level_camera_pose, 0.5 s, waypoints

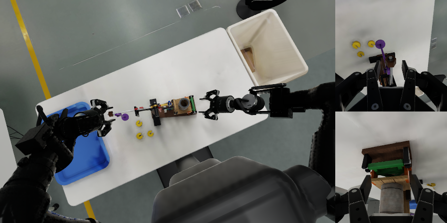R 170 835 130, -60 80 8, -9 3 -100, 62. L -232 683 72, 23 93 28, -14 -25 96, 48. Camera 926, 0 99 12, 100 0 0
R543709283440580508491503400062 L442671268523593528486475596048

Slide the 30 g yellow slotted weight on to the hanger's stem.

R543709283440580508491503400063 L441669267521594528486475596049
